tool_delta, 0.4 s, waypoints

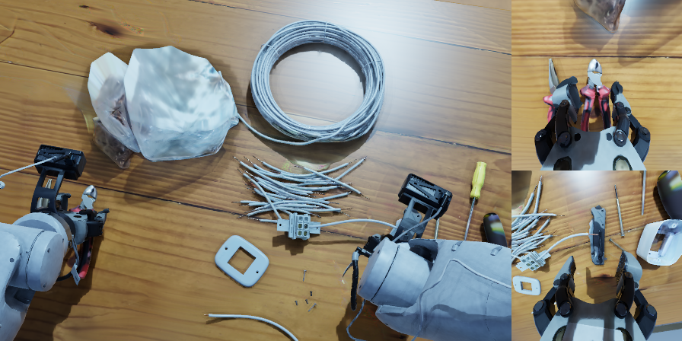R 227 959 208, 19 91 38, 89 0 -46, 76. L -286 992 281, 8 87 49, 99 0 -16, 54. Camera 1029, 0 94 34, 100 0 0

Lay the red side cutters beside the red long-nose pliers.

R498500508501500498483 L499501504500501501459
